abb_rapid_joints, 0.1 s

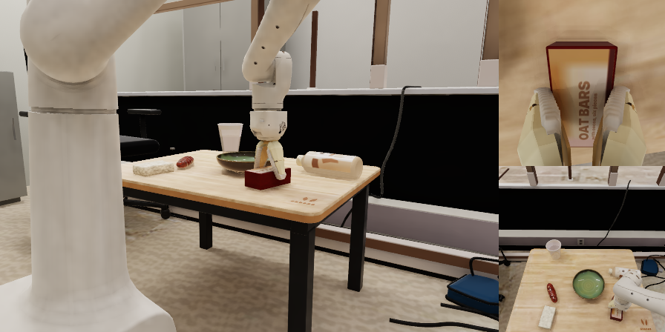R joints -36 44 63 104 -48 64 -118, 396 -211 36, 0 0 -100, -25 -97 0, 67. Camera -415 -649 225, 84 51 -18, 52 -85 0
MoveAbsJ [-36.3,44.2,63.1,103.6,-47.6,64.2,-118.5], vmax, fine, tool0;
g_MoveTo 66.9;

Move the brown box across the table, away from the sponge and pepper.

MoveAbsJ [-36.2,44.3,63.1,103.6,-47.7,64.1,-118.9], vmax, fine, tool0;
g_MoveTo 87.5;
